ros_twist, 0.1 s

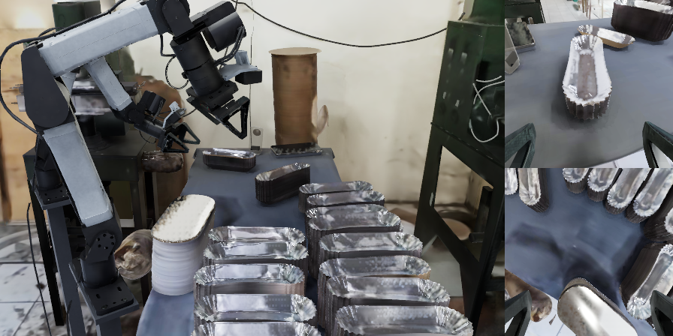R 273 -307 295, 45 2 -89, -2 -100 -3, 98. L 425 207 71, 61 -71 -35, -75 -66 1, 87. Camera -151 -1054 554, 50 78 -38, 84 -54 0

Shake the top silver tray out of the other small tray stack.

right_twist: {linear: {x: 0.000, y: 0.000, z: 0.000}, angular: {x: 0.00, y: 0.00, z: 0.00}}
right_gripper: {position: 0.098}
left_twist: {linear: {x: 0.010, y: -0.010, z: -0.015}, angular: {x: -0.03, y: 0.00, z: 0.00}}
left_gripper: {position: 0.088}
